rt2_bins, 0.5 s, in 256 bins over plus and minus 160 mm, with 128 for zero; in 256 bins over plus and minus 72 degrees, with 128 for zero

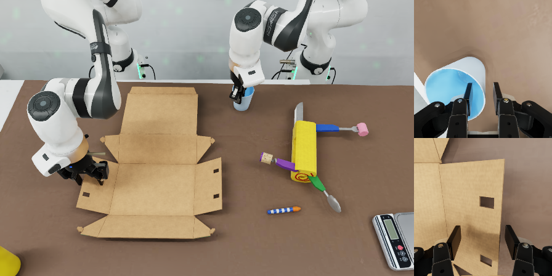R 601 -382 42, 0 1 -100, 0 -100 -1, 62. L 287 73 79, -14 3 -99, 89 -43 -14, 30. Camera 1064 -33 896, -59 -1 -81, -1 100 0

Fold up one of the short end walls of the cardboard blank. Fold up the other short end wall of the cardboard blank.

0 128 128 128 128 128 128 75 129 128 134 128 128 128 169
